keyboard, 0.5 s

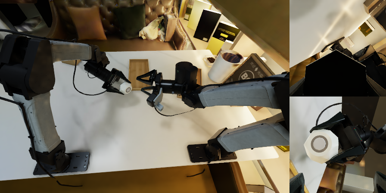R -3 395 342, -94 21 26, -23 -97 -3, 79. L -85 439 362, 85 42 -32, 53 -61 59, 61. Camera 559, 2 82 58, 100 -2 0

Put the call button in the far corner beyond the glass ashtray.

R> d1 f6 w2 k1 l1 z2 L> f1 x14
